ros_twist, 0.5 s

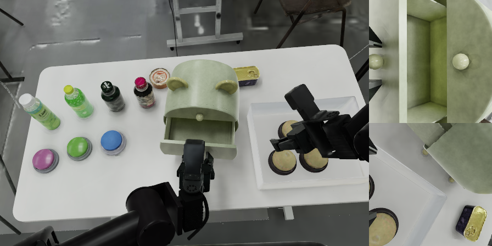R 462 -235 153, 38 29 -88, 58 -82 -2, 72. L 412 6 132, 76 -8 -65, -11 -99 0, 42. Camera 150 -1 909, 43 5 -90, 0 -100 -6

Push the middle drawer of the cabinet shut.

right_twist: {linear: {x: 0.109, y: 0.107, z: 0.203}, angular: {x: 0.23, y: -0.23, z: 0.75}}
right_gripper: {position: 0.053}
left_twist: {linear: {x: 0.117, y: -0.012, z: 0.000}, angular: {x: 0.00, y: 0.00, z: 0.00}}
left_gripper: {position: 0.042}
